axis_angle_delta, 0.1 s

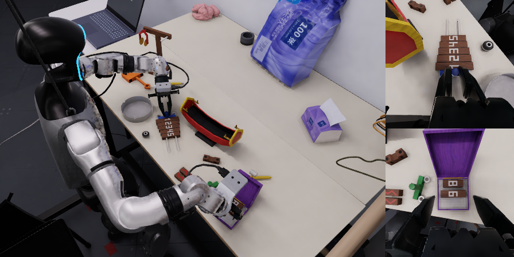R 285 -331 49, 48 17 -86, 30 -95 -1, 75. L 297 89 32, -21 -65 -73, -95 31 0, 14. Camera -8 -657 851, 32 58 -75, 88 -48 0

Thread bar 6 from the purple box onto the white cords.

right position: 0.1 0.2 -0.5; rotation: -0.82 -0.30 0.49 0.4; gripper: 7.6
left gripper: 0.0
